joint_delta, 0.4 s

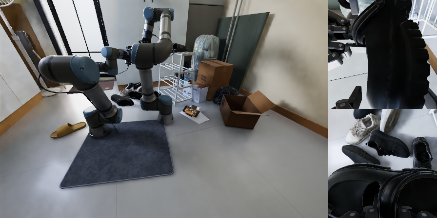R joints 71 -104 71 -51 -75 -10, 351 -190 535, 2 25 -97, -18 -95 -25, 22. L joints -108 -65 -127 -3 65 104, 363 -96 508, 69 -68 -25, -8 27 -96, 88. Camera -847 3 700, 80 -25 -54, -30 -95 0

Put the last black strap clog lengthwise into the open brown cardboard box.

R500500500500500500478 L529551487459472508499
